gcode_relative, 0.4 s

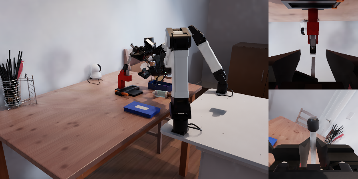R 465 9 244, 9 100 -1, 87 -8 49, 12. L 385 15 145, 96 -8 -28, 9 100 0, 47. Camera -343 1109 502, 55 -77 -33, -81 -58 1

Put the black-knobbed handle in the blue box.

T1 G91 G1 X0.3 Y-0.1 Z-0.7 A0.0 B0.0 C0.0 S0.0
T2 G91 G1 X0.0 Y0.0 Z0.0 A0.0 B0.0 C0.0 S47.8
